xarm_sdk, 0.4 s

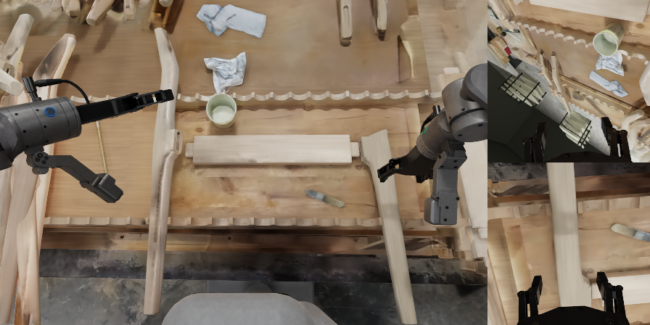R 335 -306 129, -16 1 -99, 1 100 1, 71. L 417 179 334, 52 -58 -63, 13 78 -61, 72. Camera 164 -5 824, 28 6 -96, 2 -100 -5
right.set_servo_cartesian([335.1, -306.2, 128.8, 179.6, -9.1, 179.3])
right.set_gripper_position(835)
left.set_servo_cartesian([417.1, 179.5, 334.3, -135.9, 29.2, -164.4])
left.set_gripper_position(845)

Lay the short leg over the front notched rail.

finish()
